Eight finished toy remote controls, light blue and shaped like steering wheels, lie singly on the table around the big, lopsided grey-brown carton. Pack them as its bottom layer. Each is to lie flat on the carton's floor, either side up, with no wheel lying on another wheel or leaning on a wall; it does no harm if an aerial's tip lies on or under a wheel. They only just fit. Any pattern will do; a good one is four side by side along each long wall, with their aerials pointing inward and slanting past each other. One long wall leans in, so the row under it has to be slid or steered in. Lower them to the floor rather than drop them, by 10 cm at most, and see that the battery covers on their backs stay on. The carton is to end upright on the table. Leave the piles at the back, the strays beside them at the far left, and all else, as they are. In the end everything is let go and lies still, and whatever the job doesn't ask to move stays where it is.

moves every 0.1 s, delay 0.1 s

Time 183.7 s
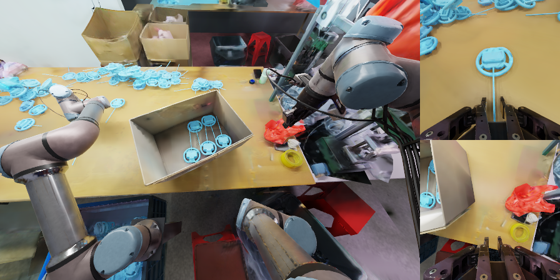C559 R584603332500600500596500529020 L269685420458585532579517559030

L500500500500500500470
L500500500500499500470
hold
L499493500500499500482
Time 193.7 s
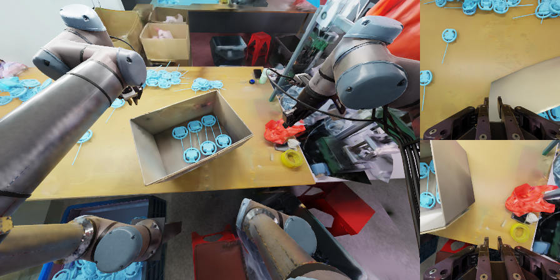C559 R584603332500600500596500529020 L408611369490599512599508512020

L408554558502505497500
L409557558502505497500
L410560557502505497500
L411561557501506498500
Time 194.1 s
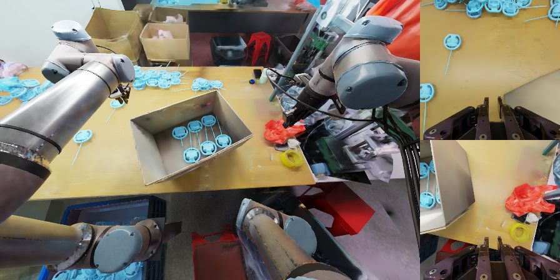C559 R584603332500600500596500529020 L386624383493599514599506508020

L412563557501506498500
L413564557501506498500
L413565557501505498500
L414565556501505498500
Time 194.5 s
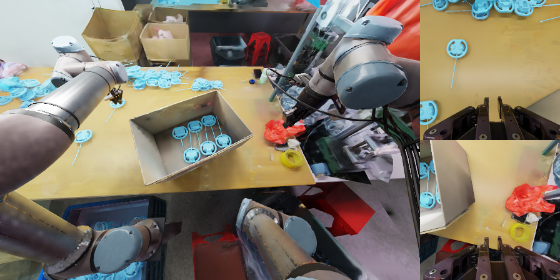C559 R584603332500600500596500529020 L368637395495599514600504504020

L414566556502505498500
L414566556502505498500
L414567556502505497500
L418564553501505498500
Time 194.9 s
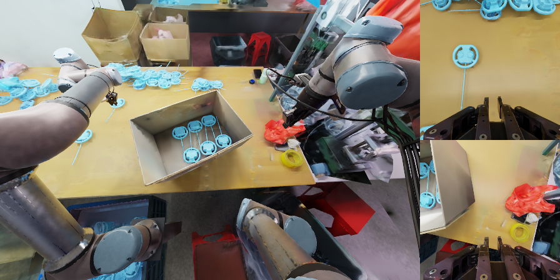C559 R584603332500600500596500529020 L347652409497599515600503500020

L423562550501505498500
L433554542501504498500
L442548536501504498500
L456537527501503499500
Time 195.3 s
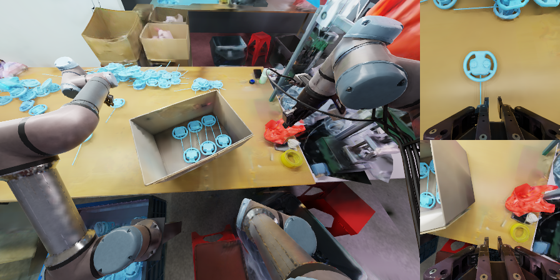C559 R584603332500600500596500529020 L327668422500599516600501495020

L467528520
L479518513
L487511507
L493506504
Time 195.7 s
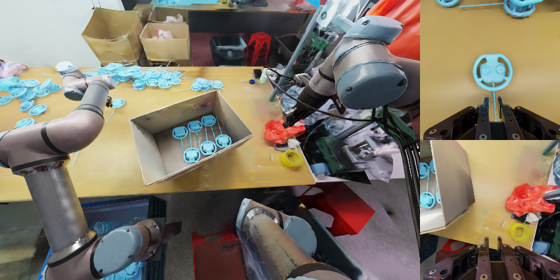C559 R584603332500600500596500529020 L320674427500599517600501494020

L496503502
L498501501
hold
hold
